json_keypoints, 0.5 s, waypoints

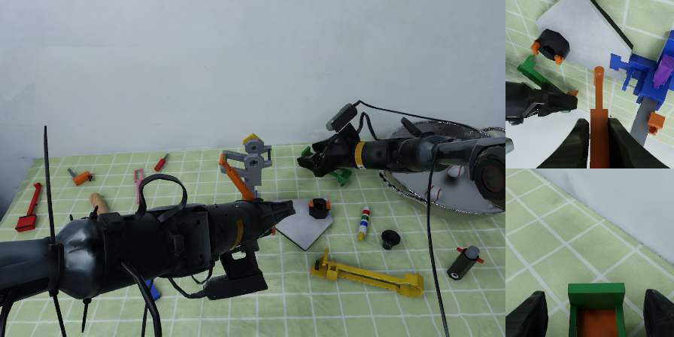R 565 -93 39, 58 66 -49, 75 -66 0, 53. L 315 24 136, 62 -34 -71, 3 91 -41, 10. Camera 13 14 547, 71 4 -70, 0 -100 -7
{"right": {"points": [495.8, -171.9, 97.4, 537.6, -69.1, 39.0, 592.3, -117.2, 39.1]}, "left": {"points": [240.4, 64.2, 220.7, 315.0, 37.2, 129.5, 314.2, 10.2, 141.6]}}

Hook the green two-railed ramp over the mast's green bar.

{"right": {"points": [499.8, -168.5, 98.6, 543.6, -66.8, 40.1, 596.9, -115.1, 40.2]}, "left": {"points": [240.3, 64.2, 220.7, 314.8, 32.9, 131.5, 314.3, 14.6, 139.7]}}
